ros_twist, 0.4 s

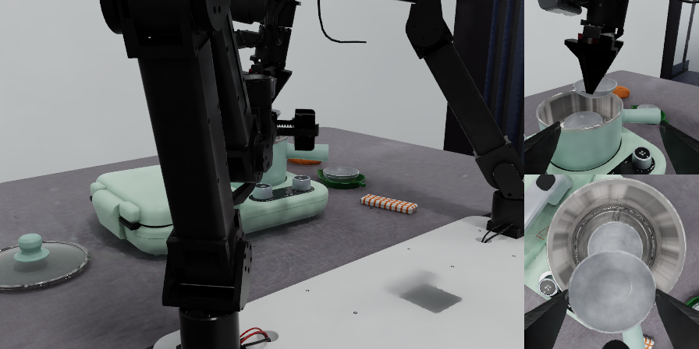R 364 -62 196, 16 10 -98, 58 -82 1, 78. L 245 29 194, 69 -72 -1, -72 -69 0, 87. Camera -440 593 361, 75 -61 -27, -63 -78 0

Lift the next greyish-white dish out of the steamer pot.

right_twist: {linear: {x: -0.089, y: 0.057, z: 0.006}, angular: {x: 0.02, y: 0.00, z: 0.17}}
right_gripper: {position: 0.065}
left_twist: {linear: {x: 0.000, y: 0.000, z: 0.000}, angular: {x: 0.00, y: 0.00, z: 0.00}}
left_gripper: {position: 0.088}
